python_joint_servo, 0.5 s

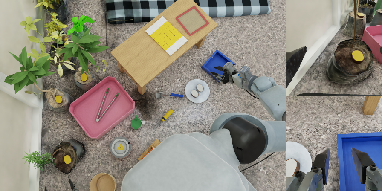R joints -104 46 40 64 40 15 -29, 233 -572 68, 74 9 -67, 12 -99 0, 35. L joints 111 -76 -50 -96 -20 -22 32, 291 325 206, 92 -27 -28, -28 -96 1, 101. Camera 96 18 1436, 19 -16 -97, -65 -76 0
right.servo_j([-1.810, 0.800, 0.691, 1.125, 0.701, 0.261, -0.512])
right.gripper.move(0.035)
left.servo_j([1.936, -1.318, -0.873, -1.683, -0.345, -0.382, 0.558])
left.gripper.move(0.101)

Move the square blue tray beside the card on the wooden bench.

right.servo_j([-1.750, 0.817, 0.655, 1.049, 0.686, 0.292, -0.531])
right.gripper.move(0.034)
